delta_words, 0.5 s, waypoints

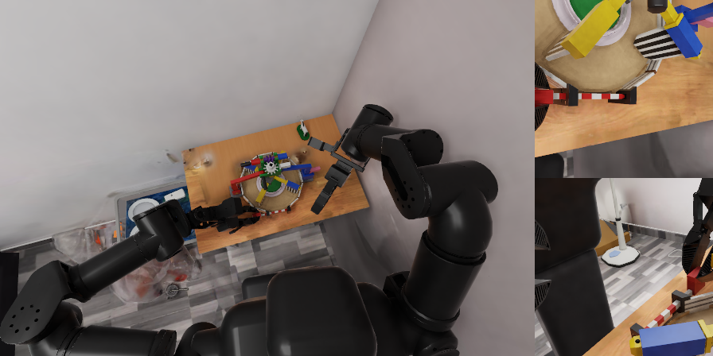R 142 755 150, -47 50 -73, 36 86 36, 24. L -54 849 145, 69 71 16, 22 1 -98, 12. Camera 908, -1 95 31, 100 1 0

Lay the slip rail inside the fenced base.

R right 0 tipaway 0 close 1 L right 7 away 1 tipnear 1 close 12
